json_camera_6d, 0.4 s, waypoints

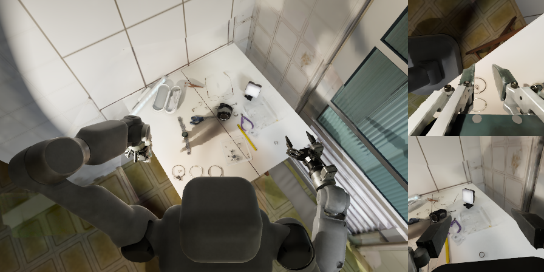R 380 -6 1130, -23 -76 61, 97 -21 11, 88. L -234 97 1190, 2 40 92, 12 -91 39, 26. Camera 1252, -1 -40 -92
{"right": {"position": [0.380, -0.006, 1.130], "rotation": [-0.045, -0.613, -0.788, 0.972, -0.208, 0.107], "gripper": 0.088}, "left": {"position": [-0.234, 0.097, 1.190], "rotation": [-0.993, -0.103, 0.063, 0.120, -0.912, 0.392], "gripper": 0.026}}

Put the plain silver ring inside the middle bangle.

{"right": {"position": [0.380, -0.006, 1.130], "rotation": [-0.045, -0.613, -0.788, 0.972, -0.208, 0.107], "gripper": 0.088}, "left": {"position": [-0.256, 0.089, 1.186], "rotation": [-0.992, -0.113, 0.061, 0.128, -0.911, 0.392], "gripper": 0.026}}
